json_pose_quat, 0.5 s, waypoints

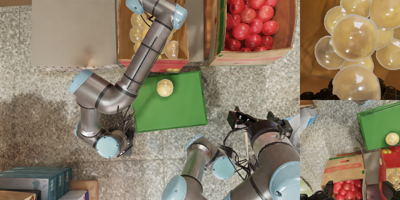R 261 -226 514, 46 -1 -89, 0 100 -1, 88. L 750 159 144, 14 7 -99, -48 88 0, 73. Camera 212 4 1205, 5 10 -99, 16 -98 -9
{"right": {"position": [0.261, -0.226, 0.514], "rotation": [0.235, -0.002, 0.972, -0.005], "gripper": 0.088}, "left": {"position": [0.750, 0.159, 0.144], "rotation": [0.075, -0.246, 0.966, 0.019], "gripper": 0.073}}

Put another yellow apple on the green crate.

{"left": {"position": [0.612, 0.082, 0.271], "rotation": [0.097, -0.322, 0.940, -0.060], "gripper": 0.033}}
